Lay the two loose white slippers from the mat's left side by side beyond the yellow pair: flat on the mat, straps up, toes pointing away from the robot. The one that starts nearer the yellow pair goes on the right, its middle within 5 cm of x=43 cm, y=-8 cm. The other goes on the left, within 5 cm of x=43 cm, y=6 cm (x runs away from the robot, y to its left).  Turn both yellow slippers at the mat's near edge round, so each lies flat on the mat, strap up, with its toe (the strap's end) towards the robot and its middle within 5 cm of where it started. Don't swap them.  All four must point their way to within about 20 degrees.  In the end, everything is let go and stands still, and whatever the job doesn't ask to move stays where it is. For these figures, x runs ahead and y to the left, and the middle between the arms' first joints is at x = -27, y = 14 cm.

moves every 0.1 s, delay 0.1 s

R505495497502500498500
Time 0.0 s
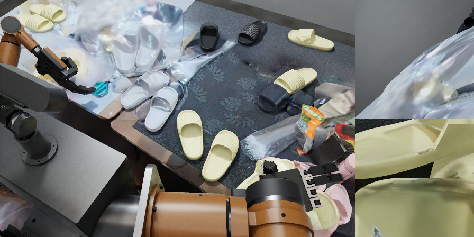C554 R599722346527583549411502545150e568723263 L380731493545535582588499452151e307716447

R511489493504500496500
R523478485508499491500e510488470
R532468479512498486500e516480459
R537464473509495483500
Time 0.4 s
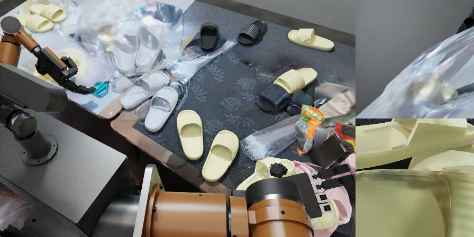C554 R608712340536571560411508544150e575716254 L380731493545535582588499452151e307716447

R539460473506492481500
R539461477498488481500e546439452
R539463482492484481500e547420452
R542467490486482485494
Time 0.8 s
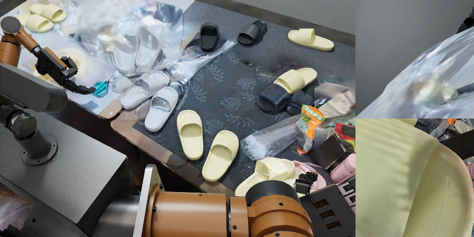C554 R625694330542559569409534526150e594689238 L380731493545535582588499452151e307716447

R543470500481481489494
R542469517481482494500
R541469532481484498500
R530472548484486501500
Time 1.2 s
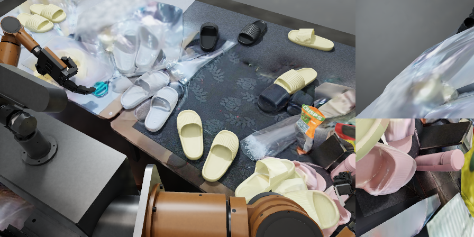C554 R644681337528574561411543489144e613645238 L380731493545535582588499452151e307716447

R521476559485488504500
R509483565487490507494
R500490569489492507494
R489497570491493508500e511490530
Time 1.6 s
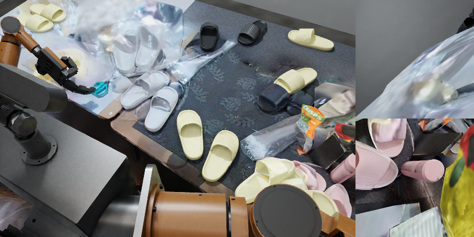C554 R649674366512587548410530467138e620619256 L380731493545535582588499452151e307716447

R481503569491494509500e513497535
R473508566491494509500
R468515563490495508500
R462521559490496509500
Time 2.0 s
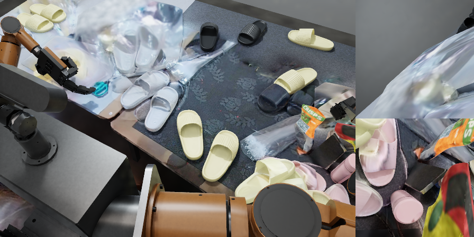C554 R639679394496594533410512457139e625616276 L380731493545535582588499452151e307716447

R458525556490497508500
R454529550489498507495
R451532546489499507495
R447534540489500506500
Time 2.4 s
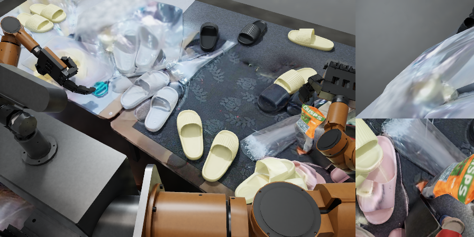C554 R621691417485597517411494456133e623617304 L380731493545535582588499452151e307716447

R444535535488500505500e473500569
R441537530488501504500e464500568
R440534526489502502500
R437537518489503502500
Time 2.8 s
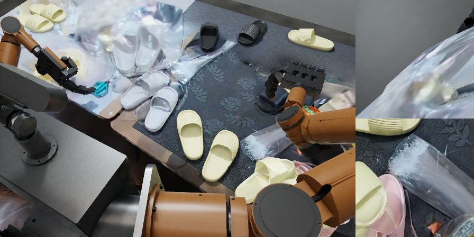C554 R597708430479598499410480461134e611620332 L380731493545535582588499452151e307716447

R435536513490503501500
R432533506491505501500
R430531501491506500500e438518546
R428527495493507500500e434519539
